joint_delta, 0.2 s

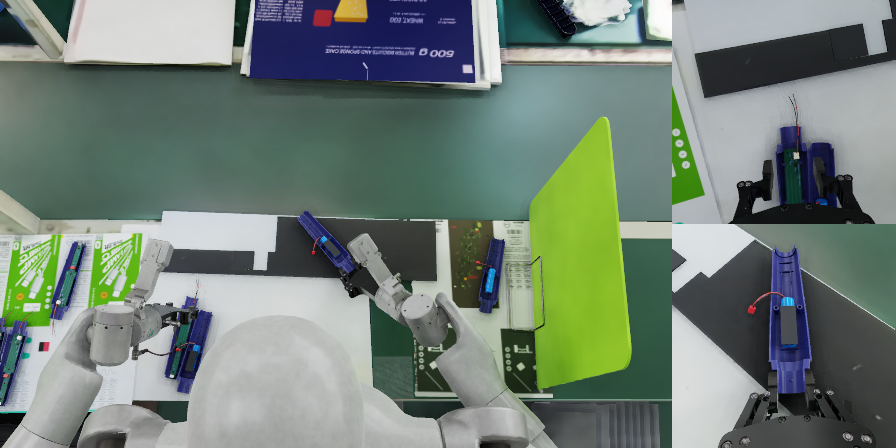R joints -12 33 -28 -113 18 38 8, 364 -78 23, 56 49 -67, 65 -76 -1, 24. L joints 33 49 -6 -132 -83 63 36, 271 264 70, 35 -17 -92, -18 -98 11, 39. Camera 24 -31 1277, 33 -1 -94, -1 -100 1

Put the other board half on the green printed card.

R463505539446521525472476 L449541568531473452518501
